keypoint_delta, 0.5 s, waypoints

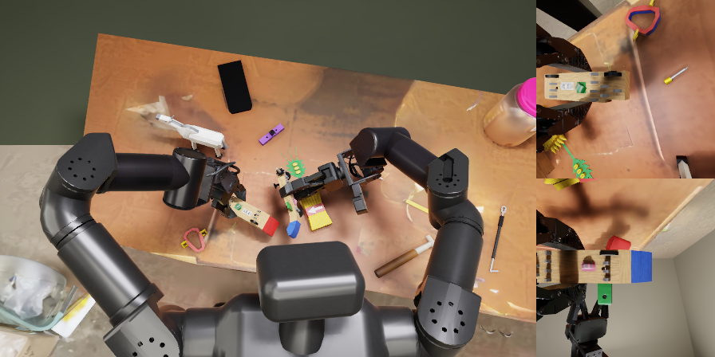R 61 1190 357, -91 31 -28, -32 -95 1, 46. L -79 1217 334, 23 97 -12, 47 -1 88, 46. Camera 1315, 1 95 32, 100 -1 0

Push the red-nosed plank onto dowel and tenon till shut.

R500500500485456500515543500 L498506497470500440503499528
